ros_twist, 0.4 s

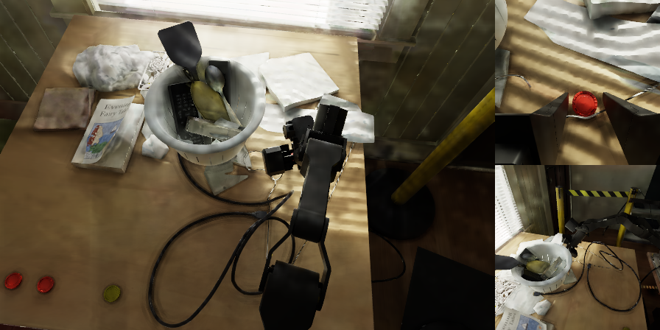R 618 -64 19, 54 21 -81, 35 -94 0, 42. Camera 152 2 765, 49 6 -87, 12 -99 0

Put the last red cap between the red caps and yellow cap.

twist: {linear: {x: -0.001, y: -0.002, z: -0.006}, angular: {x: 0.00, y: 0.00, z: -0.01}}
gripper: {position: 0.037}
